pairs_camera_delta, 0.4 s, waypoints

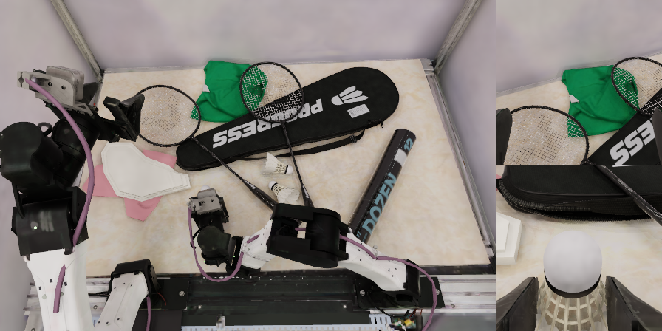R -111 80 987, -20 -84 50, 98 -21 5, 37. L -232 -126 630, 28 -88 38, 96 25 -14, 86. Camera 953, -4 -48 -88

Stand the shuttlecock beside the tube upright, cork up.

R: position x=-1 y=+0 z=+2 rotation rx=+0.0 ry=-0.2 rz=-0.1 grip=-5 | L: position x=+0 y=+0 z=+0 rotation rx=+0.1 ry=+0.0 rz=+0.0 grip=+1
